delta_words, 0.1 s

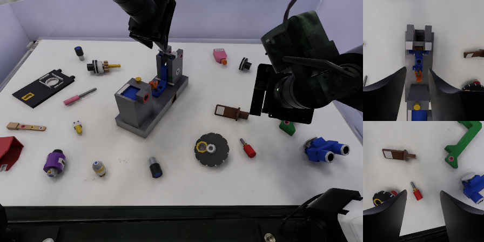R 214 345 327, 17 71 69, 98 -2 -21, 62. L -55 293 515, 32 73 61, 90 -3 -43, 41. Camera 483, 2 76 65, 100 -3 0

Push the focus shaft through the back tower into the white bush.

R open 1 L left 27 up 13 away 17 tipnear 1 ccw 11 tipright 6 open 1
